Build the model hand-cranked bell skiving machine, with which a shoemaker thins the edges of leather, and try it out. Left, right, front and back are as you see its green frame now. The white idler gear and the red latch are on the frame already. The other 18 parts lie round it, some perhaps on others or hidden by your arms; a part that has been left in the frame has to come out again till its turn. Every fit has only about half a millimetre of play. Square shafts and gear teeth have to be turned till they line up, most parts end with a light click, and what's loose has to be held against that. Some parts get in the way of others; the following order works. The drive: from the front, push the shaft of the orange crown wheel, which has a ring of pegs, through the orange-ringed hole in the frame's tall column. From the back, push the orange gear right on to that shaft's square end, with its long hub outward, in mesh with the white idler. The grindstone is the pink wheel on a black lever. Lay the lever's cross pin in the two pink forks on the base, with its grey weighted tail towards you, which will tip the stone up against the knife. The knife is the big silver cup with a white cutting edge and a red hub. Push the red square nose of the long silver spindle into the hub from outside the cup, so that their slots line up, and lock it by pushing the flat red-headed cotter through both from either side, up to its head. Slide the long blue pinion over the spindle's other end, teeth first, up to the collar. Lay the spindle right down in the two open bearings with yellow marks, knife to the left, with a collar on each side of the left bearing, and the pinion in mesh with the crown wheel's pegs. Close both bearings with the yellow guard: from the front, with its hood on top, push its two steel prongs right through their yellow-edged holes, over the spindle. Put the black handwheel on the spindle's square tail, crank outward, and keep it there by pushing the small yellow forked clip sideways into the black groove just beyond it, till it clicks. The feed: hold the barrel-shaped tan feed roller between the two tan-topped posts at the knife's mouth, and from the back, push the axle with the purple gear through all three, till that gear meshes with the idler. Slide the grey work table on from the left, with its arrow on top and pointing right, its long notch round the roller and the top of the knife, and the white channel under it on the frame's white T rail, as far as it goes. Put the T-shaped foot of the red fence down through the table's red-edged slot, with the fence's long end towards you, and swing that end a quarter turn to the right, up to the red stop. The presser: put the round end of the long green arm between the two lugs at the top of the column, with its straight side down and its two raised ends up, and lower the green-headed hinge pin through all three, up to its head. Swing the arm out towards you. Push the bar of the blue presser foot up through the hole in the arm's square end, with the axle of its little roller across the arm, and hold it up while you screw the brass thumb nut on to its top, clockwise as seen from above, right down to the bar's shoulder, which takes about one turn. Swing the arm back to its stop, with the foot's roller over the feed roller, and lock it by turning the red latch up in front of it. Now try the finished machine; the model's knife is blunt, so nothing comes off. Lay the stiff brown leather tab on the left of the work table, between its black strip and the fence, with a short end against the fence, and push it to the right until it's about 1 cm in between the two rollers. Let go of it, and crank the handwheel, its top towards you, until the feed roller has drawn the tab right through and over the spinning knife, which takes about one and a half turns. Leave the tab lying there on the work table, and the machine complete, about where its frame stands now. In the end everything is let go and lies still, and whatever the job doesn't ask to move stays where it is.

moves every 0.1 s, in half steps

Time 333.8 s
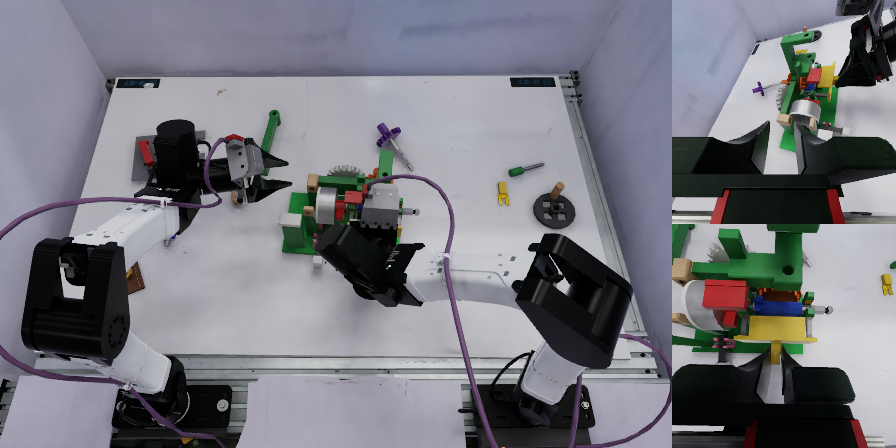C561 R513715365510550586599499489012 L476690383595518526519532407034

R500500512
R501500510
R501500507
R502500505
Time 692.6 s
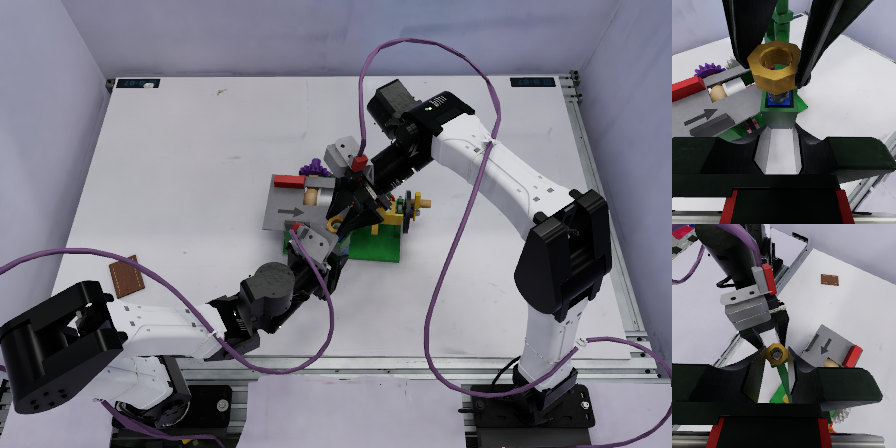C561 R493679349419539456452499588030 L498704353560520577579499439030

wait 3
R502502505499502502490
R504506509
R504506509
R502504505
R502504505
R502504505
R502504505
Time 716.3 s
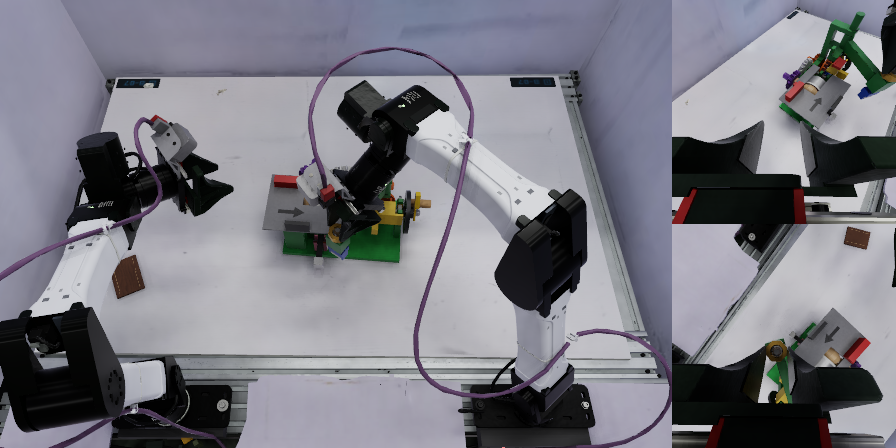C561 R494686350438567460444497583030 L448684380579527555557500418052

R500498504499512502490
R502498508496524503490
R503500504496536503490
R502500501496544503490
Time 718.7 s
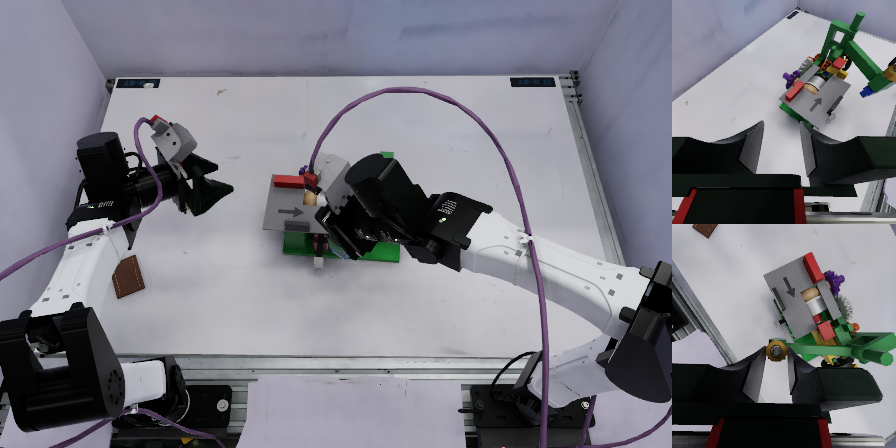C561 R495685351442566547559494581030 L448684380579527555557500418052

R511500504499558511490
R511500504499558511490
R511500504498558512490
R511500504498558512490
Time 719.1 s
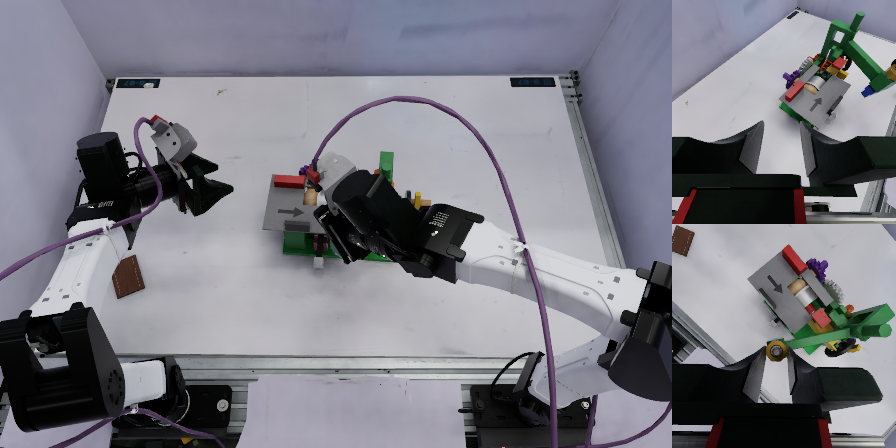C561 R496685351453565560576495565030 L448684380579527555557500418052

R509500505499558511490
R508500507499560511490
R508500507500560509490
R509500505501560510490
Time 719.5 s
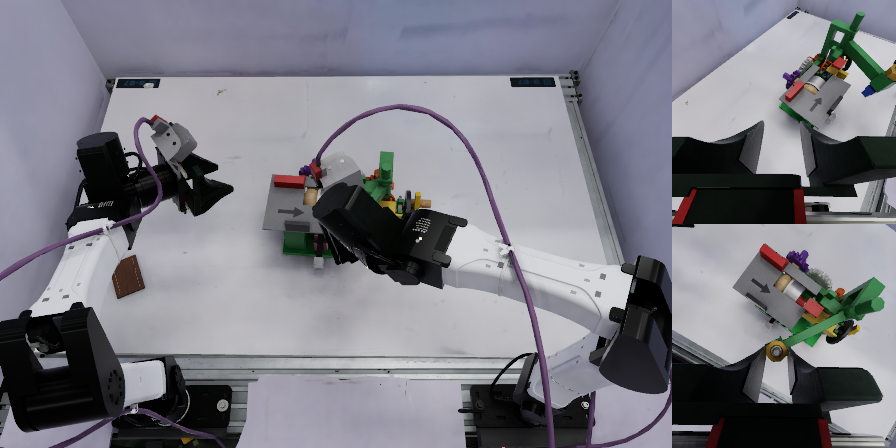C561 R497685351468565569589495545030 L448684380579527555557500418052

R510500503501558510490
R511500501501558510490
R512500502501558510490
R513500501501558510490
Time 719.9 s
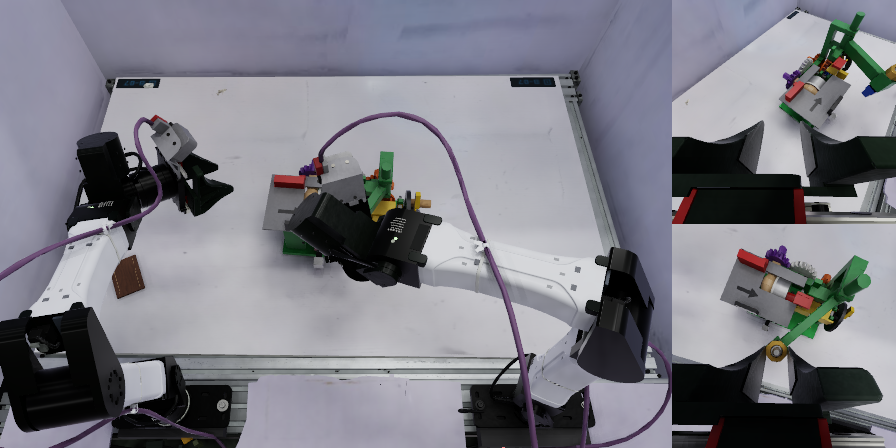C561 R497685351485564575597496523030 L448684380579527555557500418052

R513500501503554511490
R514500499504550509490
R512500500504542509490
R512500500505536507490
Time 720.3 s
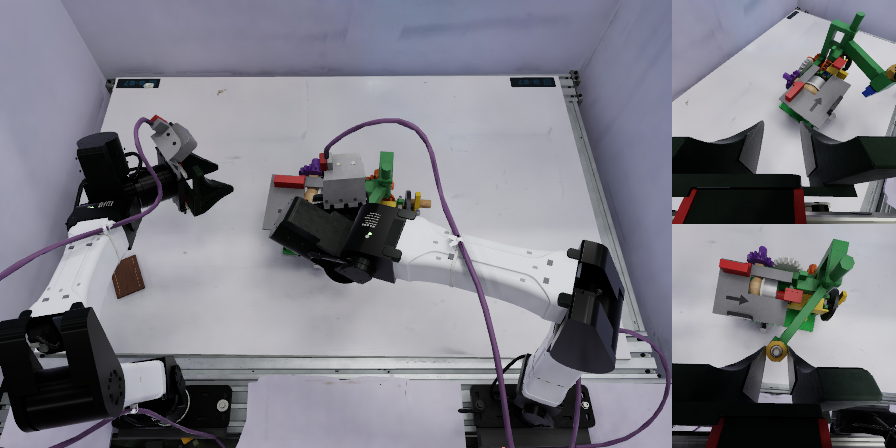C561 R498685351499564576600498503030 L448684380579527555557500418052

R510500499503532506490
R510500499504530505490
R510500499504528505490
R510500499505526503490
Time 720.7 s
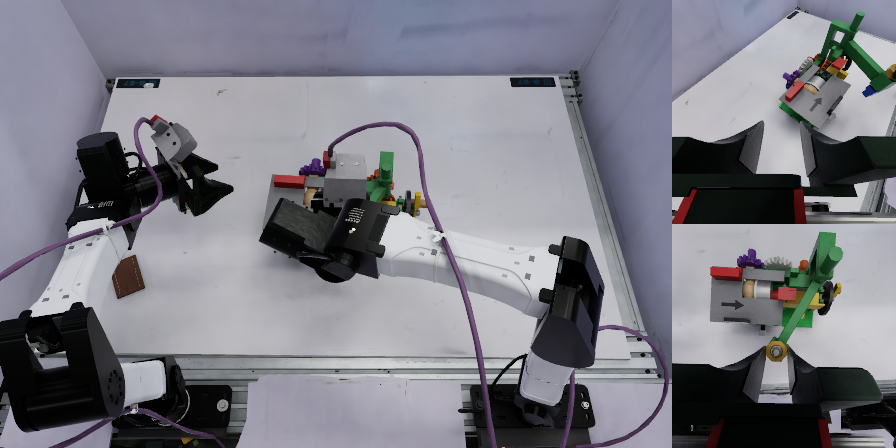C561 R498685351508565576600499491030 L448684380579527555557500418052

R510500499505526503490
R510500499505526503490
R510500499505526503490
R510500499505526503490
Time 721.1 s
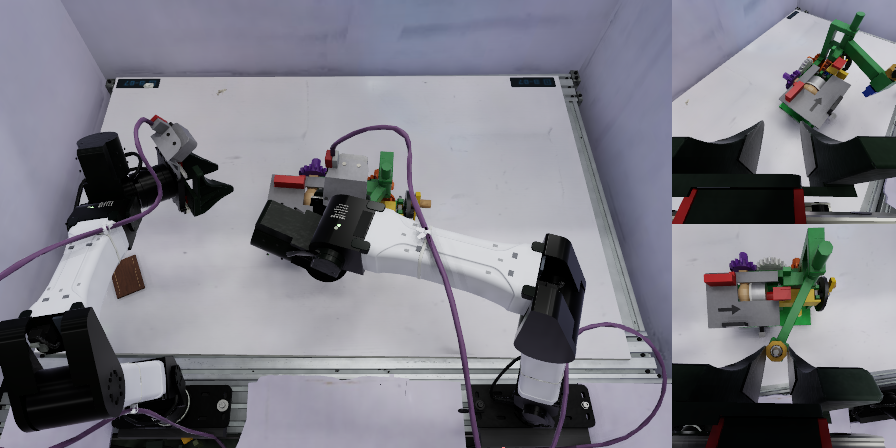C561 R498685351515564575598499481030 L448684380579527555557500418052

R510500499505526503490
R511500497505526503490
R511500497505526503490
R511500497505524503490
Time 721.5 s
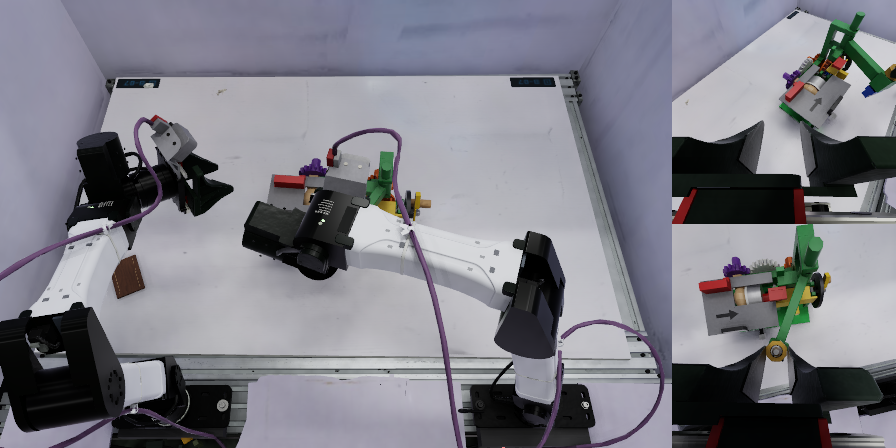C561 R498685351522564574596500472030 L448684380579527555557500418052

R508500498505520503490
R509500496504514500490
R508500498504510500490
R508500498504506500490
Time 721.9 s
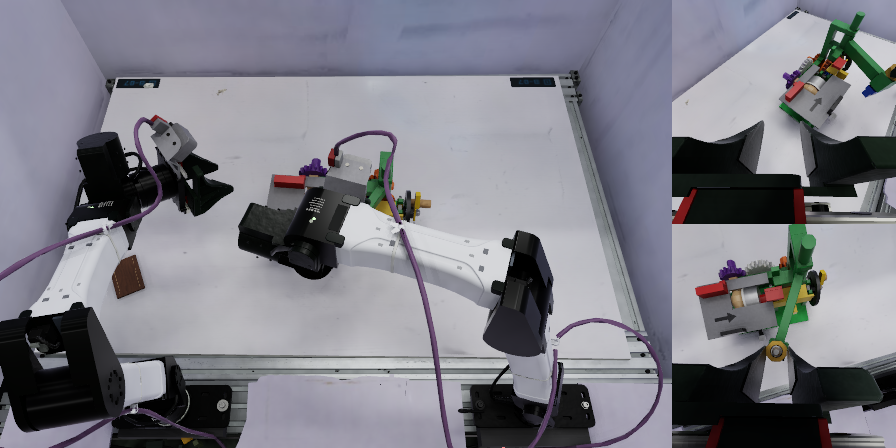C561 R499685351525564573594500467030 L448684380579527555557500418052

R505500498504506500490
R505500498
R504502500
hold
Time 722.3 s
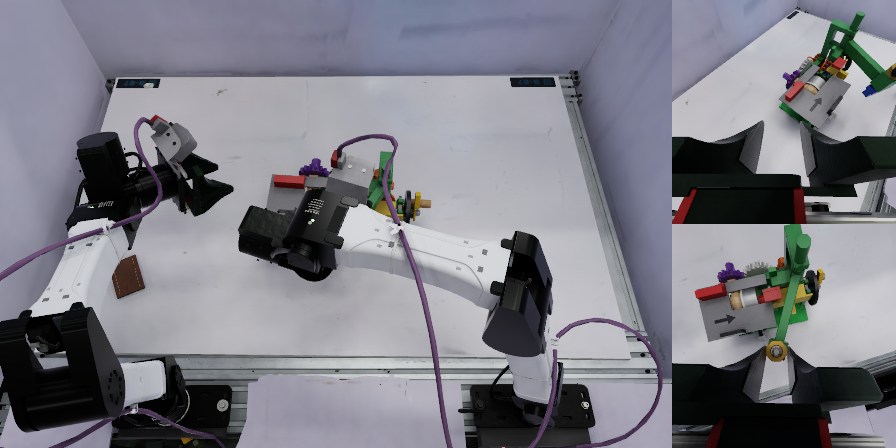C561 R499685351526563573594501465030 L448684380579527555557500418052

hold
hold
R502502501501498498529
R502500501501498498529
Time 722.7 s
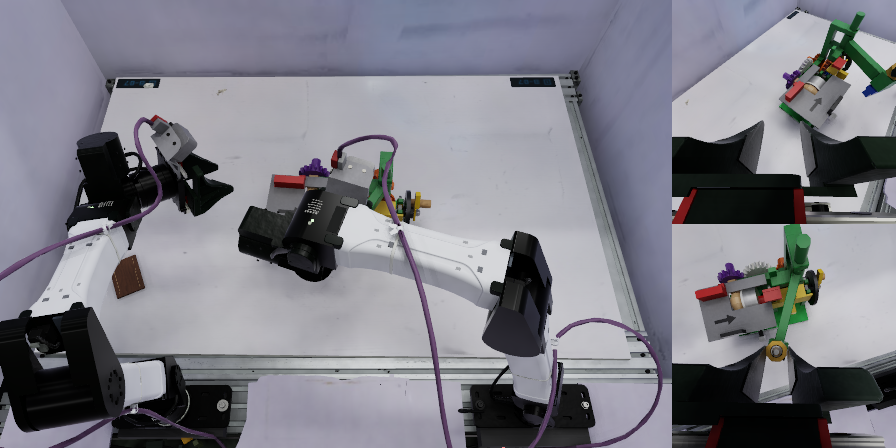C561 R499685351526563573594502465042 L448684380579527555557500418052

R502500501501498498527
hold
R504496505500496500500
R502492505500492500500
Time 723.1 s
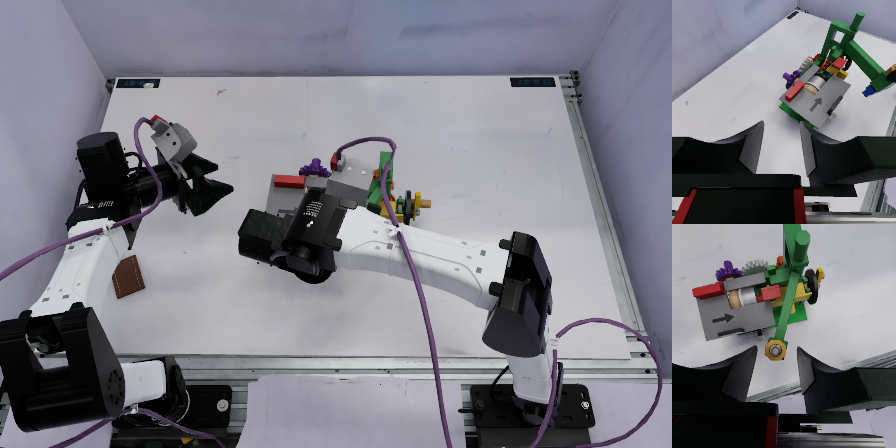C561 R499686350527563573594500465058 L448684380579527555557500418052

R500476509502478501500
R497456510502466505500
R497432510503456504500
R493412508504450505500
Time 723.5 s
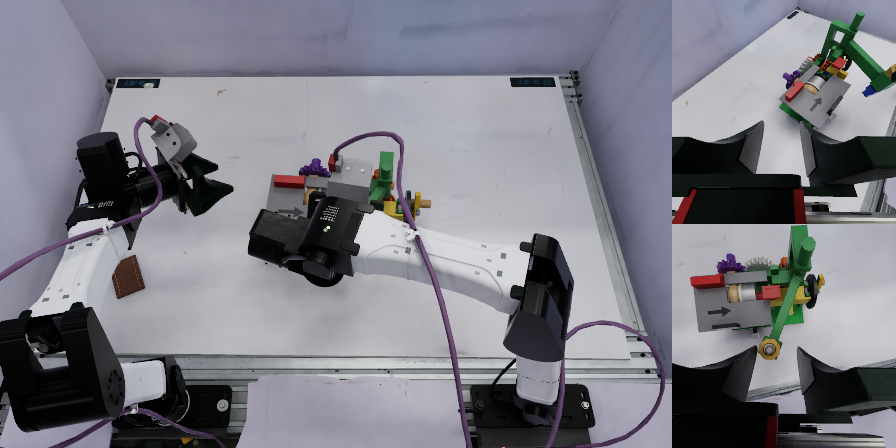C561 R501684350519563576598496478058 L448684380579527555557500418052

R495412504505448496500
R502424501504448484500
R503442499507450474500
R503454499509452471500
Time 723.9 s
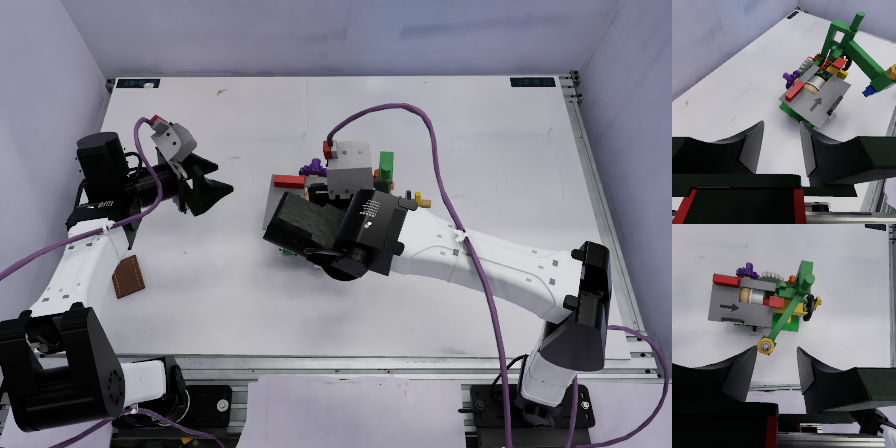C561 R503674349508560580599488500058 L448684380579527555557500418052

R503464499510454469500
R500464500512454470500
R496464503517456470494
R495466504518456471494
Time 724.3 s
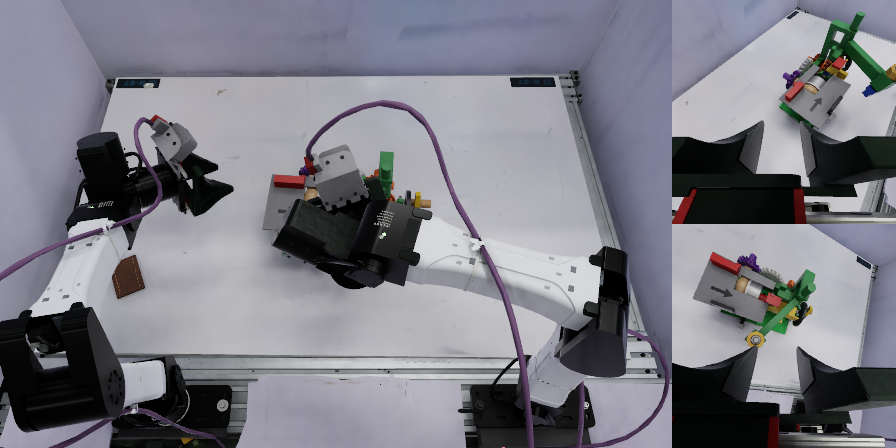C561 R505674348502558581593469520055 L448684380579527555557500418052

R495466509521458471492
R494466510523460472500
R493464512525462473494
R491466511526464471500
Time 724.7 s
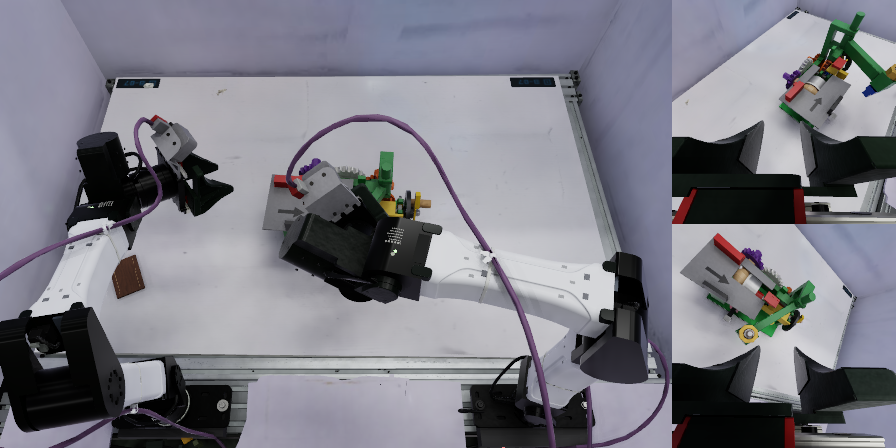C561 R507674348497554584580451535047 L448684380579527555557500418052

R492466509526464471494
R491466511526466471500
R494468510526466471494 L508500502497500501500
R494466510527468472500 L514498503494500499500
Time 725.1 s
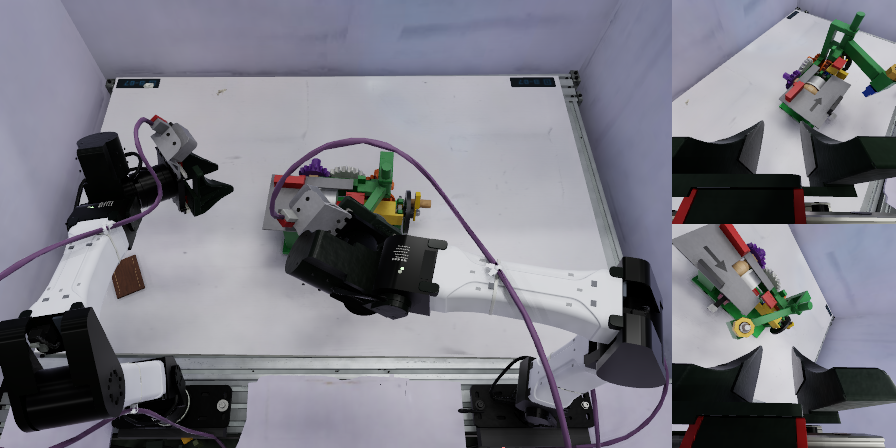C561 R508675348492549587561433543041 L448684380579527555557500418052

R493468508527468472494 L541494514480496503500
R492468507529470473500 L565488523468492505500
R488466509523478483500 L559486522469492506500
R490470510522480485500 L560492515464486507500
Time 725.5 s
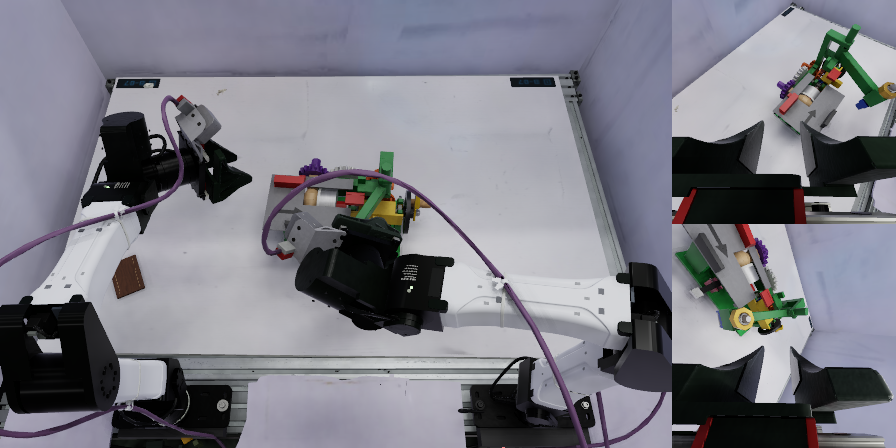C561 R509676347488544589541420544037 L458681383579532552556496417052

R490474510522480485500 L558504507457482511500
R492480507520482488500 L555506504459482511500
R491488504521482487494 L569502495460482514500
R488492505523482488494 L566506489460478519500
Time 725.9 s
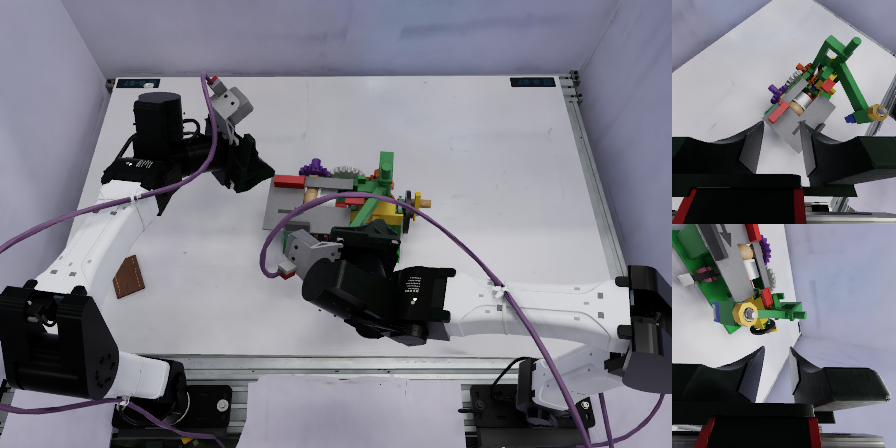C561 R510679347486540590525413542033 L468680384575544549560487421052

R488494505522484489495 L560506488462478518500
R491510504521484491500 L566508480465478522495
R489518503520486493500 L561514472466474524495
R492528502519486495500 L563514469469474526500
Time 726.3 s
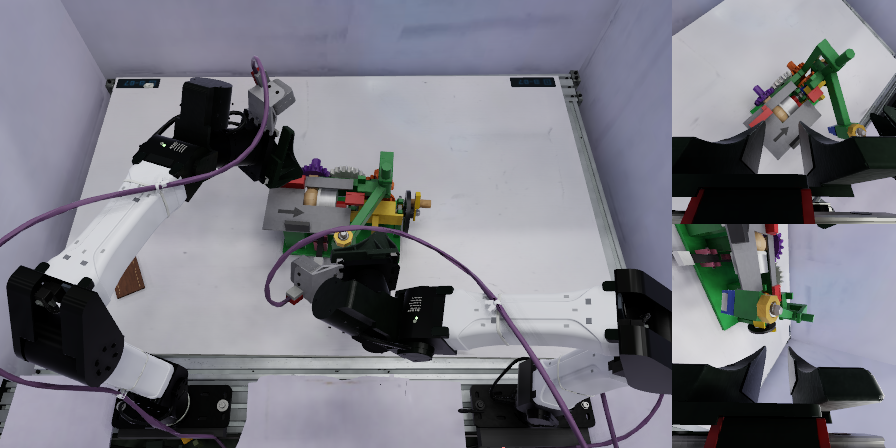C561 R512687347484537592508408538031 L481680381568558546565482427048

R494536503517488498500 L565514461473474528500
R494542503516490504500 L560518458479472529500
R495550504515492506500 L557518456481470530500
R494554503514494508500 L555516451487470532500
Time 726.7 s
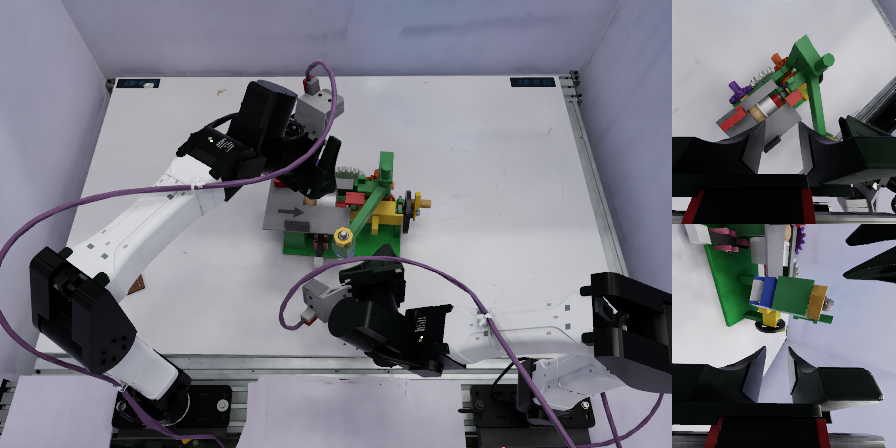C561 R515699346483535592498406535031 L494682374557570544572484432048

R490548506512496511500 L547512453492470530500
R487536507510496515500 L533510457497472526500
R484522507511498518500 L521508466499474522500
R482506508510498519500 L507502483502476517500
